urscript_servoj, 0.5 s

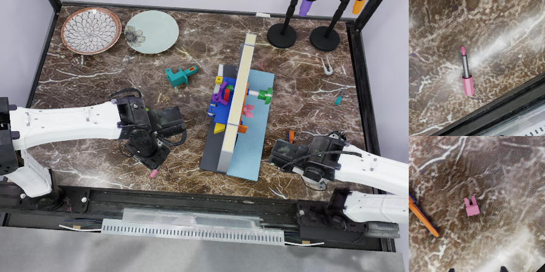R joints 68 64 41 -76 30 107, 126 -326 107, 38 -32 -87, -65 -76 0, 30. L joints -68 97 75 -67 5 -36, 100 116 109, -9 -4 -100, -53 -84 8, 28. Camera -156 -26 926, 39 1 -92, 6 -100 2
servoj([1.1821, 1.1088, 0.7216, -1.3227, 0.5179, 1.8641]) # right
rq_move(174) # right
servoj([-1.1841, 1.7004, 1.3073, -1.1759, 0.0856, -0.6317]) # left
rq_move(177) # left

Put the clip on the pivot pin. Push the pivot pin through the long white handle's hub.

rq_move(172) # right
servoj([-1.2148, 1.7242, 1.3422, -1.2586, 0.0432, -0.6970]) # left
rq_move(180) # left
